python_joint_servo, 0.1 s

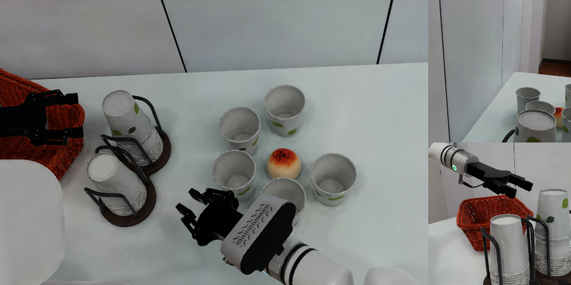R joints -8 96 -139 -86 -28 -23 45, 273 -36 115, 53 78 -34, 82 -57 -3, 24. L joints -26 -93 90 33 63 83 -68, 399 161 178, 31 -89 -35, -94 -33 0, 62. Camera 5 -195 806, 47 16 -87, 7 -99 -15
right.servo_j([-0.148, 1.678, -2.430, -1.507, -0.483, -0.408, 0.782])
right.gripper.move(0.024)
left.servo_j([-0.453, -1.632, 1.565, 0.574, 1.103, 1.448, -1.189])
left.gripper.move(0.062)

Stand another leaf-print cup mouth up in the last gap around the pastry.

right.servo_j([-0.161, 1.762, -2.447, -1.464, -0.509, -0.421, 0.724])
right.gripper.move(0.025)
left.servo_j([-0.464, -1.660, 1.571, 0.578, 1.111, 1.417, -1.191])
